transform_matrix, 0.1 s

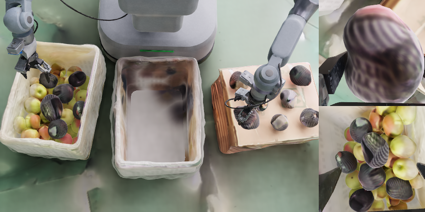R 274 -488 377, 41 4 -91, -23 -96 -14, 101. L 401 370 340, 18 -6 -98, -73 66 -18, 83. Camera 933 -4 1924, -34 1 -94, -2 100 2
right matrix: 0.885 -0.226 0.406 0.274 -0.265 -0.963 0.041 -0.488 0.382 -0.144 -0.913 0.377; gripper: 0.101
left matrix: -0.658 -0.731 0.182 0.401 -0.750 0.659 -0.064 0.370 -0.073 -0.178 -0.981 0.340; gripper: 0.083

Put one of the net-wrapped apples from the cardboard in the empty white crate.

right matrix: 0.886 -0.182 0.426 0.280 -0.249 -0.962 0.108 -0.498 0.390 -0.202 -0.898 0.353
left matrix: -0.718 -0.661 0.218 0.409 -0.688 0.721 -0.081 0.340 -0.103 -0.208 -0.973 0.348; gripper: 0.042
